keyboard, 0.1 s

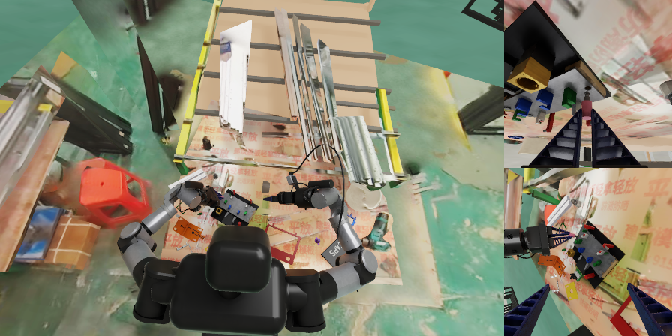R 114 1153 371, -69 68 26, 72 67 16, 102. L -145 1310 434, 42 88 23, -50 0 87, 14. Camera 1379, 1 91 42, 100 -1 0

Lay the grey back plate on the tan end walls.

L> f3 x13
